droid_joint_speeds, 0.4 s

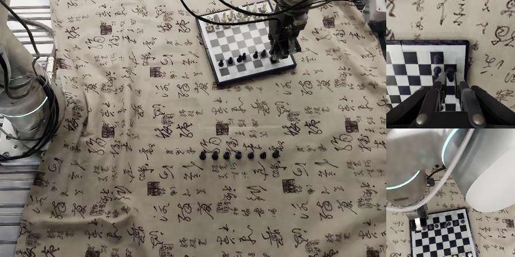R joints 19 -32 7 113 -7 54 16, 560 155 46, 0 0 -100, 24 -97 0, 11. Camera 357 -353 836, -1 37 -93, 100 -1 -1

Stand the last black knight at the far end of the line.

[-0.01, 0.03, 0.01, -0.04, 0.01, -0.07, 0.00, 1.00]
